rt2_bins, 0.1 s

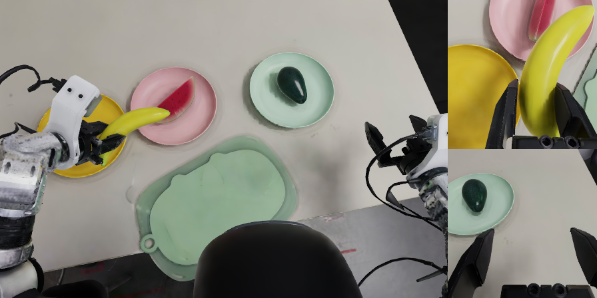R 316 -284 128, 91 10 -40, 11 -99 0, 80. L 328 221 119, 48 -38 -79, -61 -80 1, 34. Camera 124 28 636, 30 -1 -95, -5 -100 0

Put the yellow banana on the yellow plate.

0 128 128 128 128 128 128 8 131 145 126 129 128 148 255
